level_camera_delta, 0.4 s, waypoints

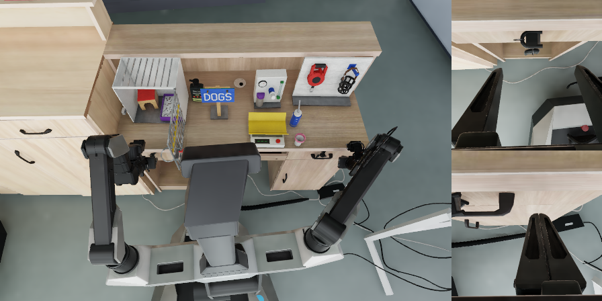R 523 1038 498, 0 70 71, 100 0 0, 0. L -357 991 472, 0 76 65, 100 0 1, 65. Camera 997, -1 89 46, 100 2 0

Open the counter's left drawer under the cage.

L496549536499500500501
